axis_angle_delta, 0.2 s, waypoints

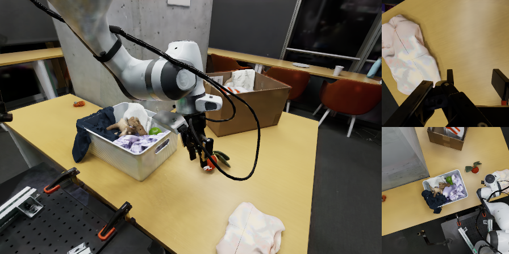R 564 -232 216, -5 -25 -97, 36 90 -25, 54. Camera 168 -435 621, 72 44 -54, 55 -83 6

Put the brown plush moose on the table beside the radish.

position: 0.8 6.5 1.2; rotation: 0.26 -0.19 -0.95 19.5; gripper: 5.4
